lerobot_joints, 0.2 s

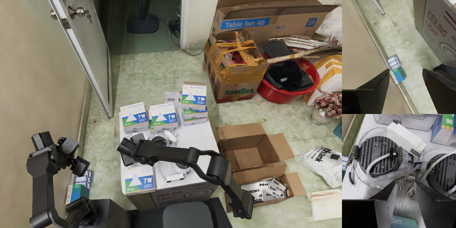R joints 65 121 89 -37 24 42, 264 93 48, 50 13 -85, 30 -95 3, 26. L joints 25 57 44 -52 8 53, 218 384 116, 43 4 -90, -44 -86 -25, 48. Camera -120 -27 929, 55 -2 -83, -5 -100 -1
{"right_j1.pos": 65.0, "right_j2.pos": 120.9, "right_j3.pos": 88.9, "right_j4.pos": -36.7, "right_j5.pos": 23.6, "right_j6.pos": 42.5, "right_grip.pos": 30, "left_j1.pos": 24.8, "left_j2.pos": 57.3, "left_j3.pos": 43.6, "left_j4.pos": -51.7, "left_j5.pos": 8.4, "left_j6.pos": 52.9, "left_grip.pos": 55}

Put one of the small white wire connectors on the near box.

{"right_j1.pos": 64.9, "right_j2.pos": 122.1, "right_j3.pos": 87.4, "right_j4.pos": -34.3, "right_j5.pos": 23.7, "right_j6.pos": 43.0, "right_grip.pos": 32, "left_j1.pos": 24.8, "left_j2.pos": 57.3, "left_j3.pos": 43.6, "left_j4.pos": -51.7, "left_j5.pos": 8.4, "left_j6.pos": 52.9, "left_grip.pos": 58}
